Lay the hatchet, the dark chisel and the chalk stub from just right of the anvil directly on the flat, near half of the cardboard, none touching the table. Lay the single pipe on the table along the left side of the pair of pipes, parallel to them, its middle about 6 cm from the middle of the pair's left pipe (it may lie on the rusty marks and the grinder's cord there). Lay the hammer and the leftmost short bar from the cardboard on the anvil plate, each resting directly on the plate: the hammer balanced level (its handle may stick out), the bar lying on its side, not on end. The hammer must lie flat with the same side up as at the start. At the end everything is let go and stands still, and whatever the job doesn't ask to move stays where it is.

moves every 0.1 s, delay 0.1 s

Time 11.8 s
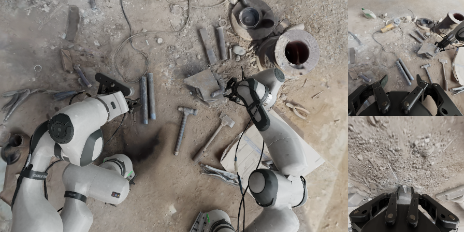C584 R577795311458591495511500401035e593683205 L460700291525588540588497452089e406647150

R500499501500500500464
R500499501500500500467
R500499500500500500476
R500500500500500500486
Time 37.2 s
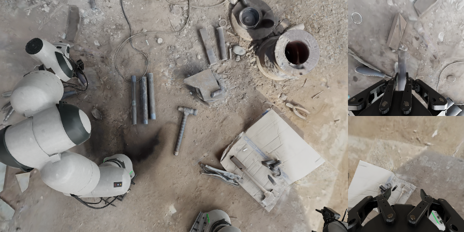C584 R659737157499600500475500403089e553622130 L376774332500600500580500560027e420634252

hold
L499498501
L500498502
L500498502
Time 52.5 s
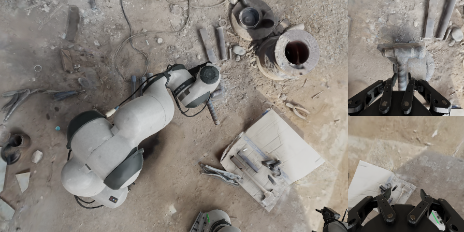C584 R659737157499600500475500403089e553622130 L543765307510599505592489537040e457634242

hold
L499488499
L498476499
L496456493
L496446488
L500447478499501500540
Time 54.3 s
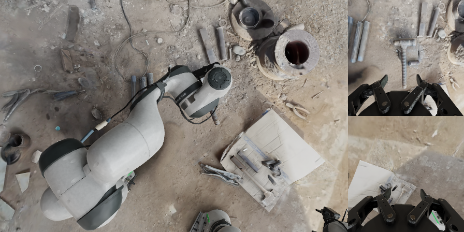C584 R659737157499600500475500403089e553622130 L544734296510599504592489536089e448624225

hold
hold
hold
hold
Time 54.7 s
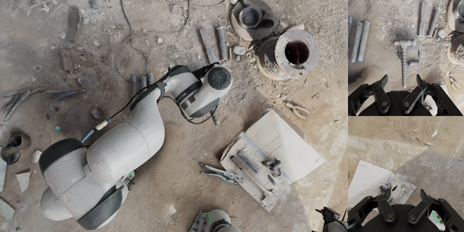C584 R659737157499600500475500403089e553622130 L544734296510599504593489536089e448624225

hold
hold
hold
hold
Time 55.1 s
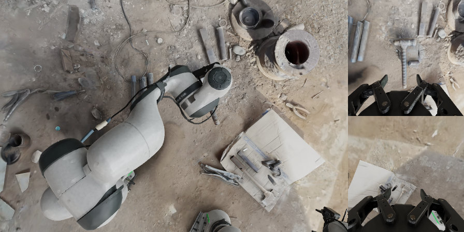C584 R659737157499600500475500403089e553622130 L544734296510599504593489536089e448624225

hold
hold
hold
hold
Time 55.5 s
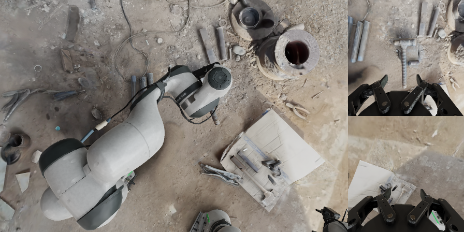C584 R659737157499600500475500403089e553622130 L544734296510599504593489536089e448624225

done
